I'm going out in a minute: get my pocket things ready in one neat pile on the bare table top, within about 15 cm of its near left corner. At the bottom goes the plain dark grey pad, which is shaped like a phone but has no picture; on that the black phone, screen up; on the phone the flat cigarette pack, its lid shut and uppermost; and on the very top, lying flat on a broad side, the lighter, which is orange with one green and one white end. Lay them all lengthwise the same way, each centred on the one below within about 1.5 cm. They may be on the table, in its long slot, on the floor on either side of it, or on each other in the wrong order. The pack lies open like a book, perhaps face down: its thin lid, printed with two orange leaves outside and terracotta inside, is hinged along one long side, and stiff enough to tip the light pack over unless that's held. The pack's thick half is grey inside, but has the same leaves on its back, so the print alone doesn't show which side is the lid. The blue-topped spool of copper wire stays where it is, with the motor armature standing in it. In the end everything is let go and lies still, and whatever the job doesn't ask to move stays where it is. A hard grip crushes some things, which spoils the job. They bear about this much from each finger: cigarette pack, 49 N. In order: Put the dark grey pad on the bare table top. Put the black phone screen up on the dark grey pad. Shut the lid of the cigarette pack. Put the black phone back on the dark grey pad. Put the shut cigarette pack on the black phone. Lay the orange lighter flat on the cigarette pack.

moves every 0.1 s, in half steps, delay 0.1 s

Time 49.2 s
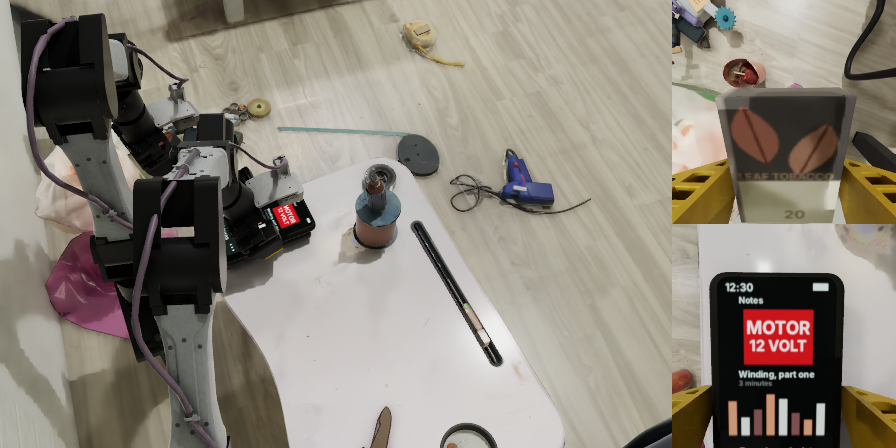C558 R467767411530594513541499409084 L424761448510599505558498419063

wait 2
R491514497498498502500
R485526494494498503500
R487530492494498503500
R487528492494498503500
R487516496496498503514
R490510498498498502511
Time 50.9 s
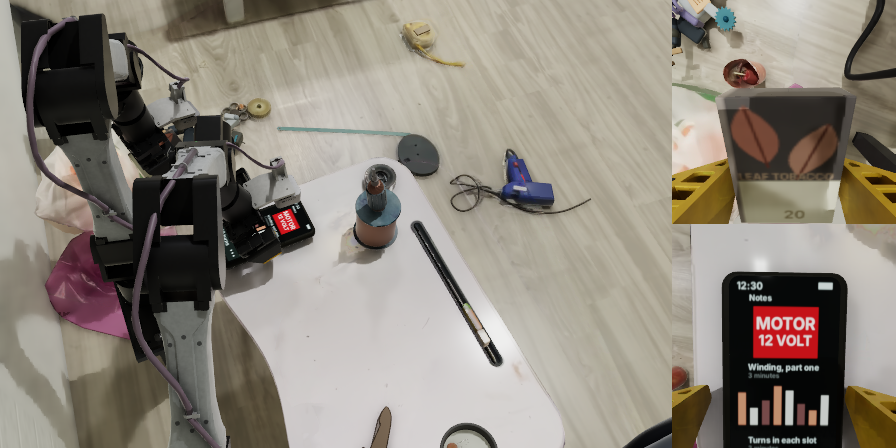C558 R466768410530595508542495409093 L424761448510599505558498419063

R507394503510498502500
R530412497514486502500 L524498484500502498500
R552436486512476500500 L547494466502506500500
R571464461506464499500 L564492454500508500500
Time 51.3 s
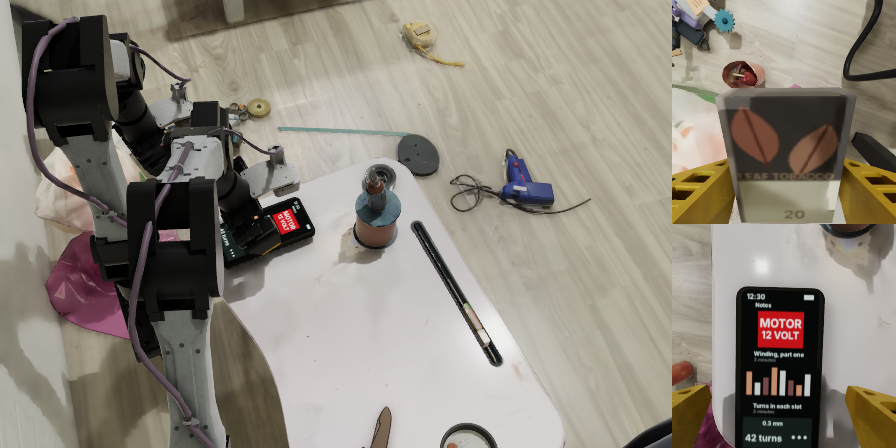C558 R468757410529594515546500411093 L428760446510599505556498417063

R580486443498458498500 L565494451500506500500
R554490455496466499500 L539498467
R549482462498462498500 L539500464498500500500
R553476465504456497500 L546498460498502502500
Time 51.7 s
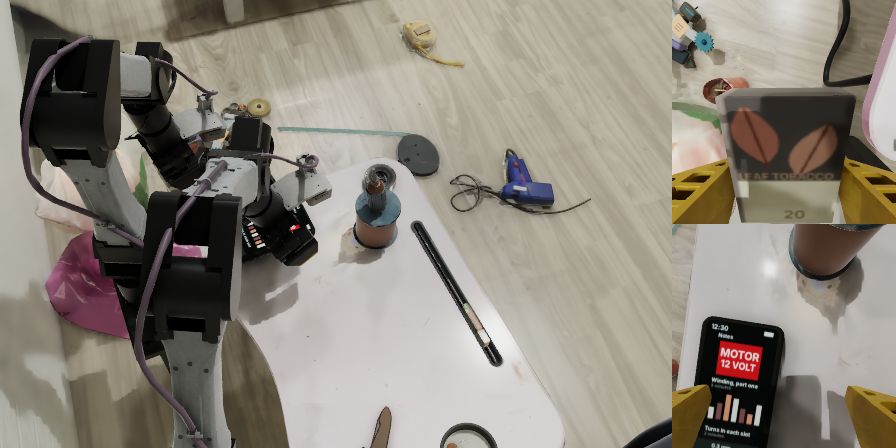C558 R480758403528594518558498418093 L438758440511599506552499415063

R564472458506450499500 L561498450498504502500
R576470454504450497500 L561496448499502504500
R572474454504448497500 L556498447497500505500
R564478456506444497500 L552498447497500507500
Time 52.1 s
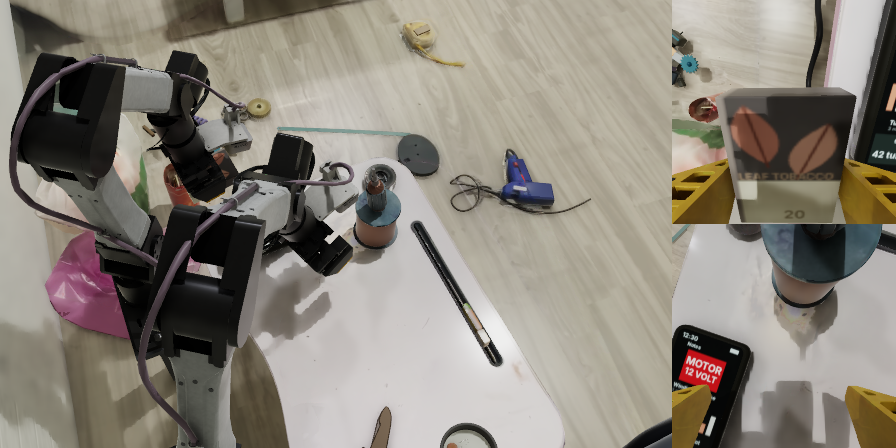C558 R494756396525593526572500431093 L451756431513599506545500411063

R560480456506442499500 L551498450499498508500
R560478456506442499500 L551498450499498508500
R559476460508440499500 L549498452499496508500
R557474463510440496500 L549500452499496508500
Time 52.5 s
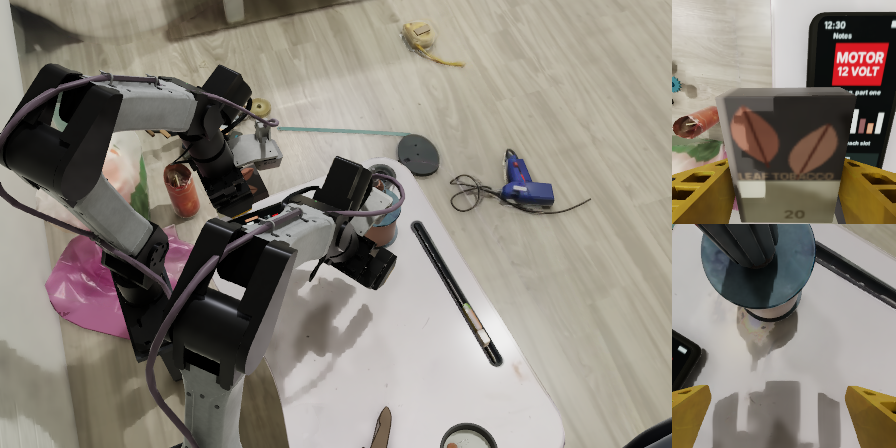C558 R508756388519593530585500448093 L463754422514599505539499408063

R555474463512440496500 L542508459501494508500
R553472465514440496500 L535516468501494508500
R556472467514440498500 L516536485502492510500
R558470471516438498500 L502554500504490510500
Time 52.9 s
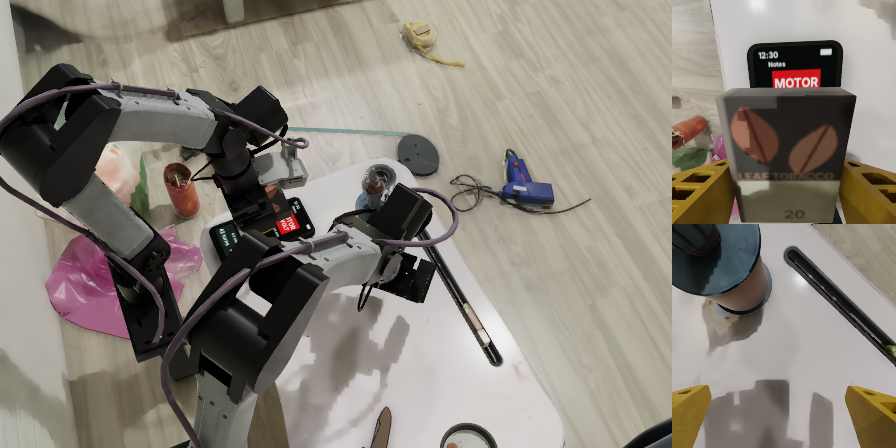C558 R520755379511593535595501468093 L473755415515599504536498407063

R566468480517438495495 L484550501500492512500
R563480478517440495495 L477532497500494512500
R561486476515440496489 L485518504502496510500
R561486476517440495489 L487514506503498508500
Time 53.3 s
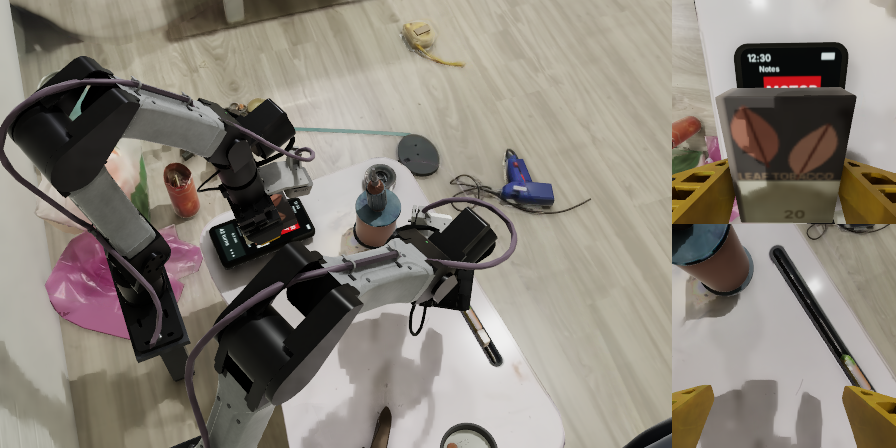C558 R533753373502592539600502491085 L472760414513599504539498408063

R565482478519442495489 L487514506503498508500
R569480477519442493489 L487514506502498510500
R569480475521442493489 L486512504501498508500
R565482478521446493489 L492506503
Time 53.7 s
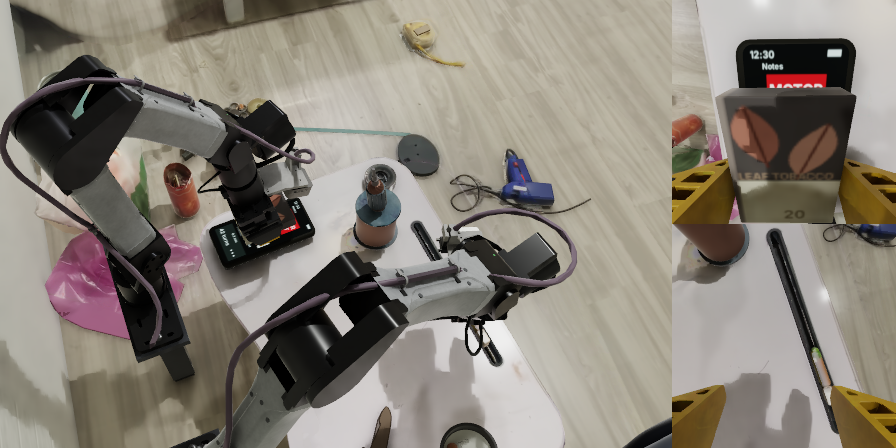C558 R545752366491591540599503515068 L471761415510599504539500408063

R547484489521458493489 L497502505
R539492492519464493489
R531496493517468495489
R529500493516470498490
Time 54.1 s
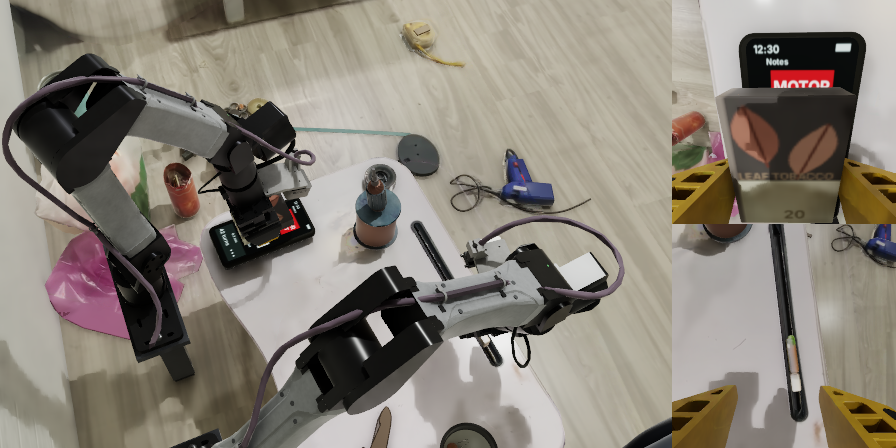C558 R554752364485590542594500533051 L471761415509599505539501408063

R521500493514480498494
R514504498514486498500
R505506503514492500500
R501510504512494502500
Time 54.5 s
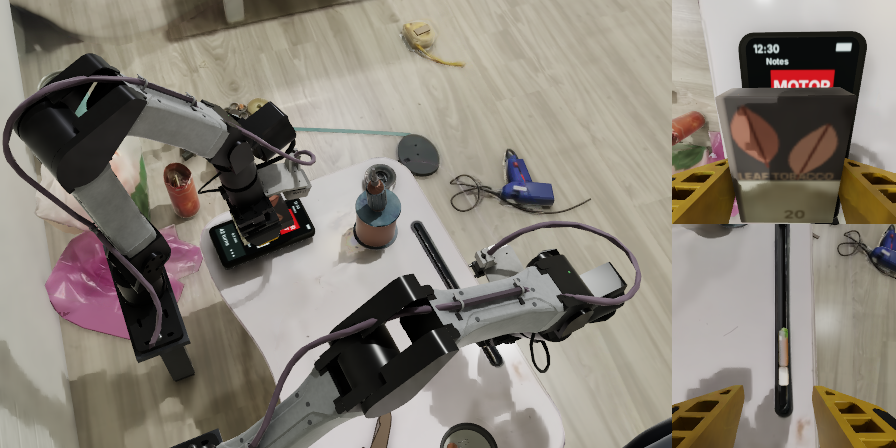C558 R557753362483589542591498541046 L471761415509599505539501408063

R498514502511496504500
R500516502509498505500
R500518500509498503500
R500516500510498502500
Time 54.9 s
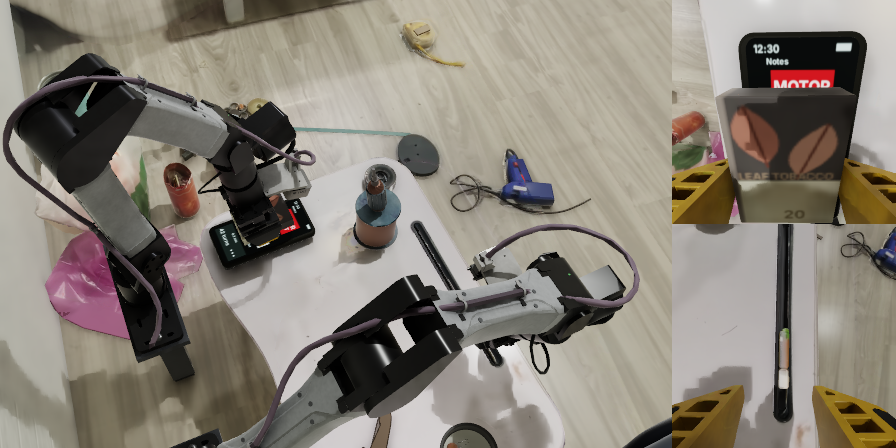C558 R557756362483589542591498542046 L471761415509599505539501408063

R498510498509500505500
R491510497507500507500
R490510498507500507500
R490510498507500507500
R489510496507500509500
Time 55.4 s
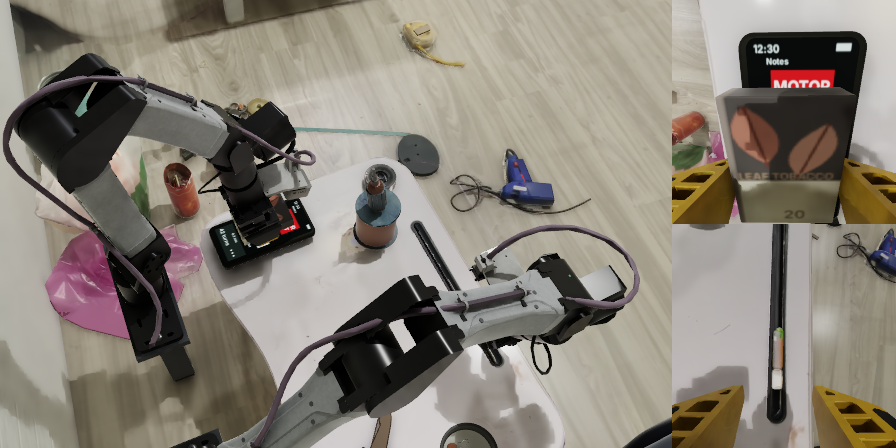C558 R558756363485589543591496542046 L471761415509599505539501408063

R489508496507500509500
R491508497507500507500
R491506497505500505500
R494502501
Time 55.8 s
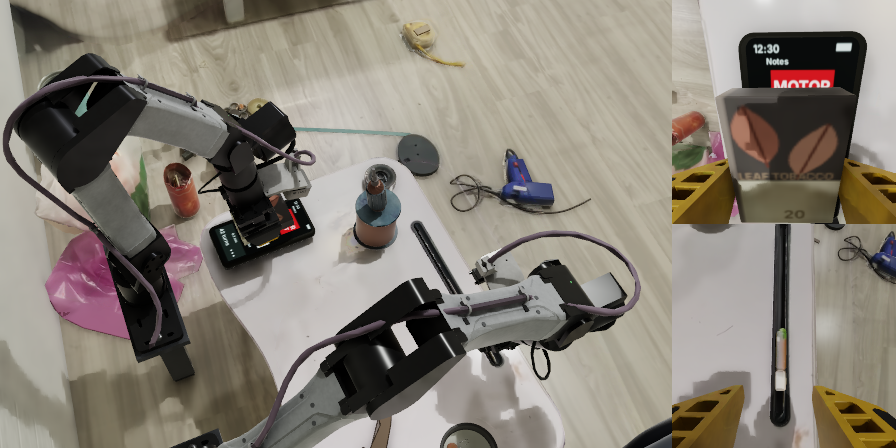C558 R557757362482587545591498541046 L471761415509599505539501408063

hold
hold
hold
hold
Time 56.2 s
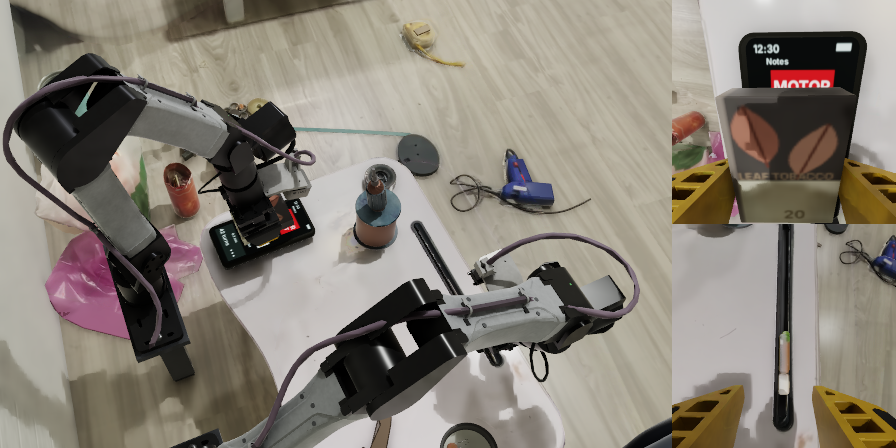C558 R557757362481587546591498542046 L471761415509599505539501408063

R504530501 L501510492497502505500
R506560501500502498500 L501520484493502509500
R500568498 L501520484491502509500
R491566495495504507500 L502514488493500507500
R495552497497502505500 L501508494497500505500
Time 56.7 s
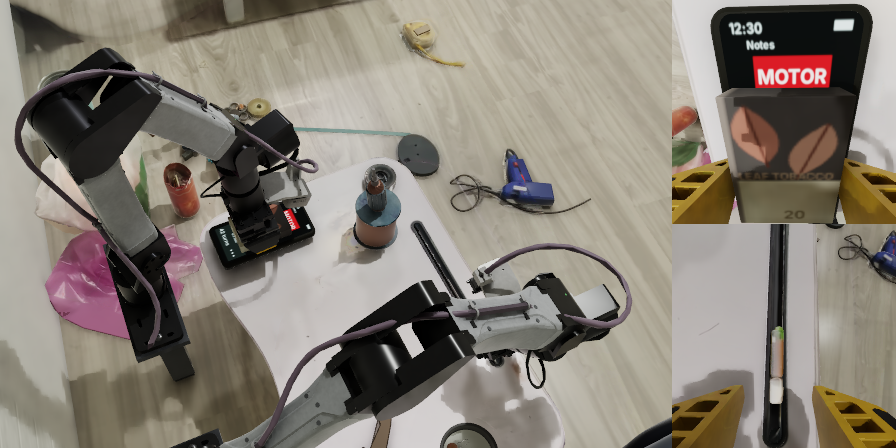C558 R557767363482587546591496542046 L470765413505600501539499408063

R500530498 L501508494497500505532
R498514498 L501508494497500505532
R500504498 L504502497498500502517
L508496501
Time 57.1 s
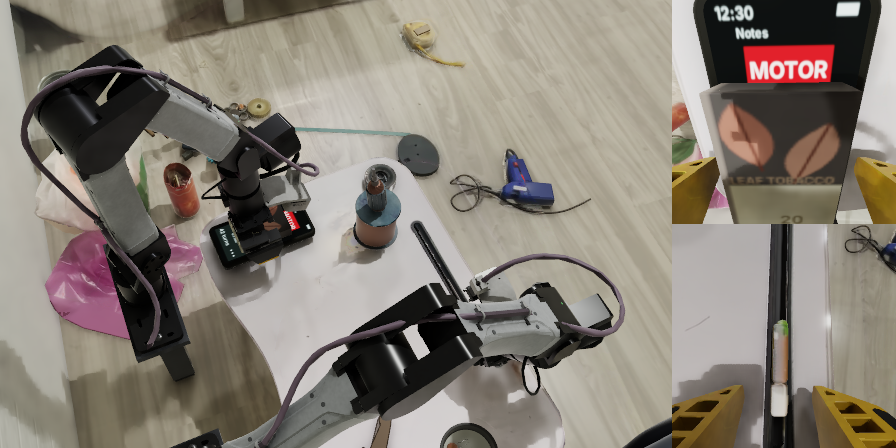C558 R557771363481587546591497542046 L469766412502600499539498408093

L508496501
L508496501
L507496503
L507496503
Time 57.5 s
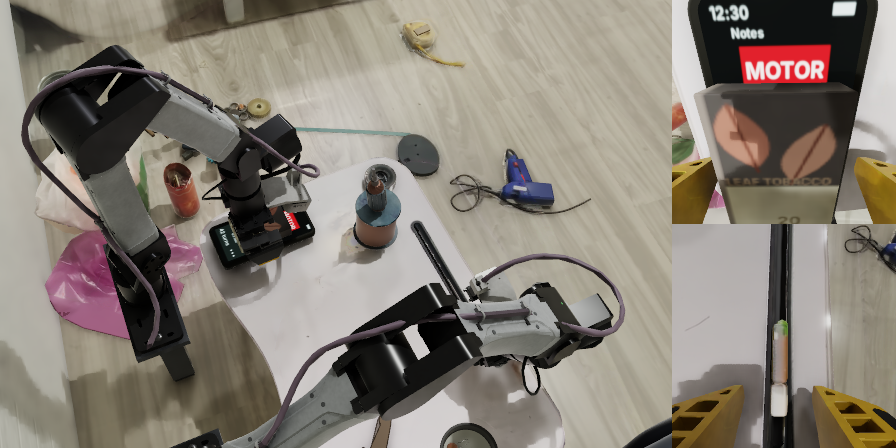C558 R557771363481587546591497542046 L469766412502600499538498408093

L519478515505500493500
L532460525510500488500
R500506498 L526438522508500489500
R500514498 L512420510507500493500
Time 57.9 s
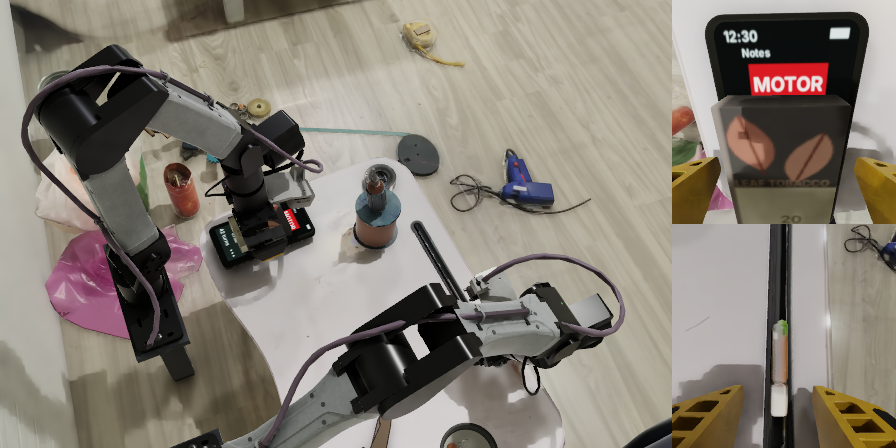C558 R557771363482587546591497541046 L471763413504600500539498408093

R500520498 L507418503503498493500
R498526498 L509424503503496493500
R495522497498502502495 L522438486492488489500
R495514497498502502495 L534446472484478486500
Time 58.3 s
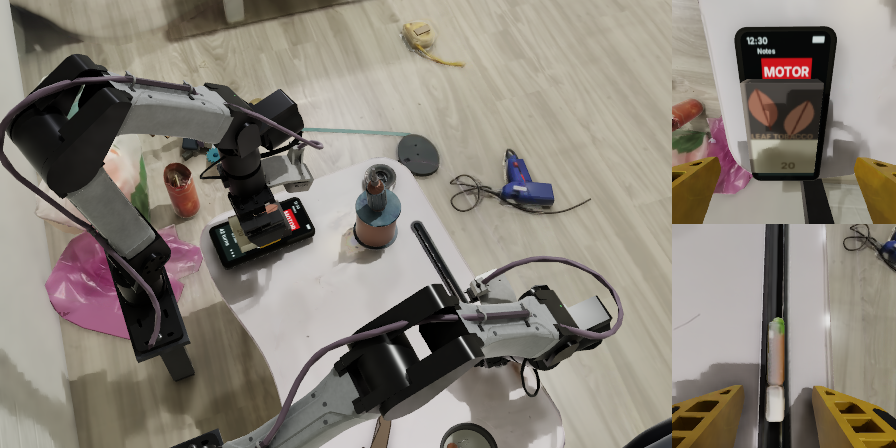C558 R558774363482587547591497541044 L471752412503600498541498409093

R497506496498500500489 L548452458475468482500
R497504496498500500489 L557454449468462477500
R497506496498500500489 L562452444466458475500
R497504496498500500489 L564448441463456473500
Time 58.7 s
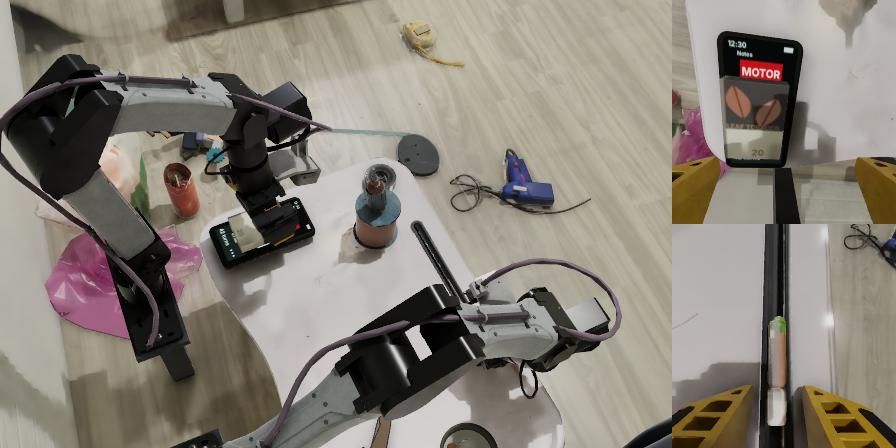C558 R558774363482586547592497540029 L476746406509599486554484417093

R497504496498500500489 L566442443463454473500
R499504496498500500489 L566440443463454473500
R499504496496500499489 L566438441461454474500
R499504496496500499491 L564438441461454474500
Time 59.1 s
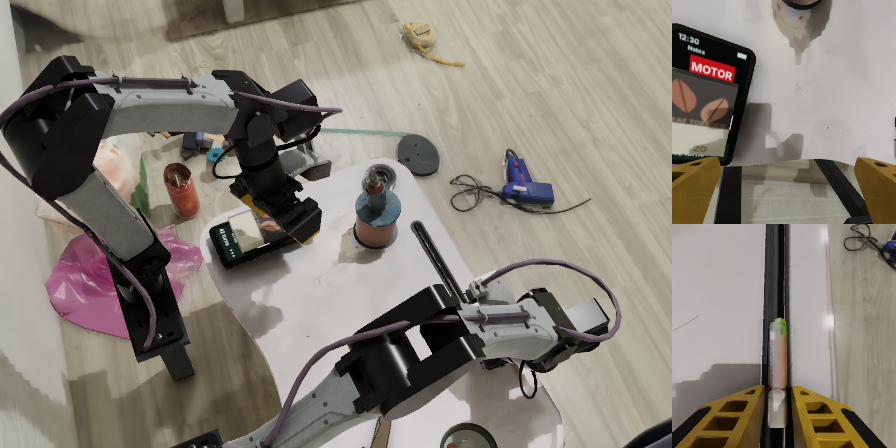C558 R557774363482586547592497540013 L484741399522594474568466435093

R499504496496500499493 L556440447464458475500
R499504496496498499494 L554442455468462477500
R499504496496498499495 L536456470475474484495
R501504496496498499505 L524470482484484488495
